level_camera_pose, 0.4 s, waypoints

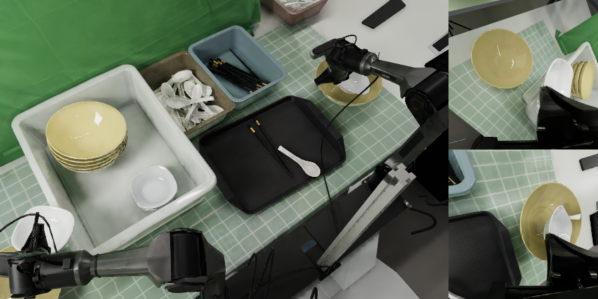R 354 938 808, 24 89 38, 89 -36 27, 3. L -410 840 228, -41 84 37, 6 -38 92, 3. Camera 1073, 0 86 51, 100 0 0
R588735452524589538589464527003 L397710307459584537506462592003

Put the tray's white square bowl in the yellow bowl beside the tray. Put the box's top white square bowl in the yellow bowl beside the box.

R590743459521590538592469523000 L388722295464588530492465593000
